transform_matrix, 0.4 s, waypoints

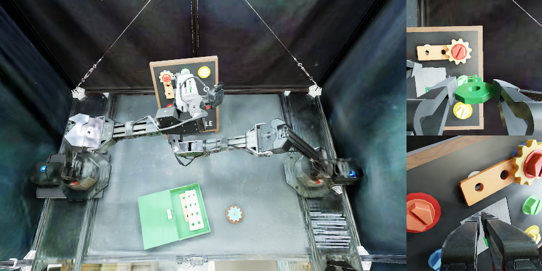R 246 74 210, 99 10 -1, 4 -26 97, 0. L 199 63 363, 86 31 -40, 42 3 91, 40. Camera -286 -20 962, 44 -1 -90, -1 -100 0
right matrix: -0.093 0.038 0.995 0.246 0.961 -0.257 0.100 0.074 0.260 0.966 -0.013 0.210; gripper: 0.000
left matrix: -0.294 0.416 0.861 0.199 0.950 0.027 0.311 0.063 0.106 0.909 -0.403 0.363; gripper: 0.040

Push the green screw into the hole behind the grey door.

right matrix: -0.098 0.038 0.994 0.244 0.959 -0.264 0.105 0.072 0.267 0.964 -0.010 0.219
left matrix: -0.290 0.416 0.862 0.199 0.951 0.025 0.308 0.064 0.106 0.909 -0.403 0.363; gripper: 0.000
